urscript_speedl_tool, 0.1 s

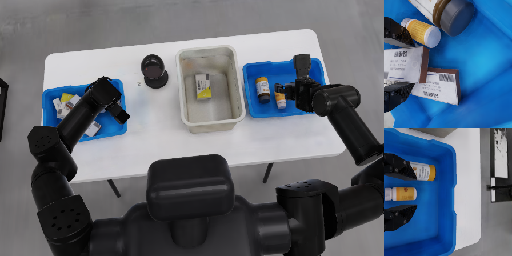R 333 1173 610, -6 82 57, 100 1 10, 47. L -447 1247 551, -56 82 8, -49 -25 -83, 61. Camera 1296, -2 94 35, 100 2 0

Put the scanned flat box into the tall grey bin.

speedl(in_tool([0.000, 0.000, 0.000, 0.00, 0.00, 0.00]), a=5) # right
rq_move(139) # right
speedl(in_tool([-0.013, -0.002, -0.009, 0.04, -0.01, 0.01]), a=5) # left
rq_move(206) # left
